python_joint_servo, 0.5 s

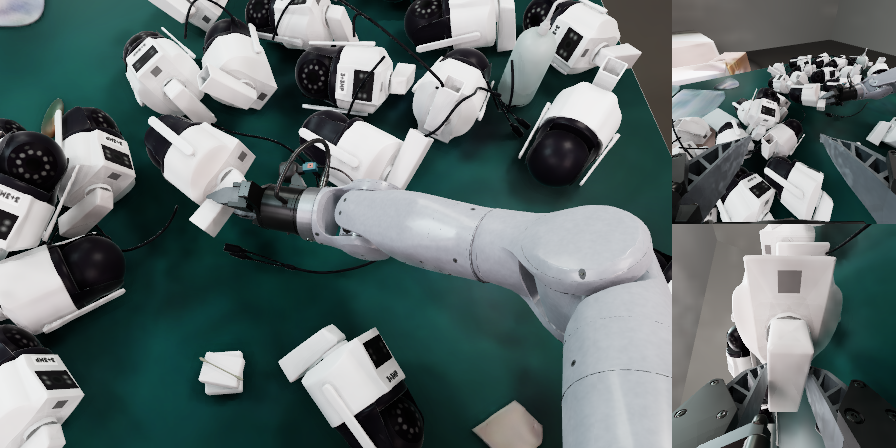R joints -24 -67 -22 -64 148 11 24, 507 101 90, 36 88 -29, 7 -34 -94, 31. L joints -2 54 4 -127 -64 23 -44, 262 403 312, 77 -31 -55, -39 -92 -3, 82. Camera 95 -36 816, 44 -5 -90, -11 -99 0
right.servo_j([-0.426, -1.169, -0.383, -1.112, 2.591, 0.193, 0.428])
right.gripper.move(0.031)
left.servo_j([-0.043, 0.945, 0.068, -2.216, -1.109, 0.406, -0.773])
left.gripper.move(0.082)

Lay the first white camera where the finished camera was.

right.servo_j([-0.384, -1.066, -0.378, -1.274, 2.586, 0.151, 0.413])
right.gripper.move(0.000)
left.gripper.move(0.083)
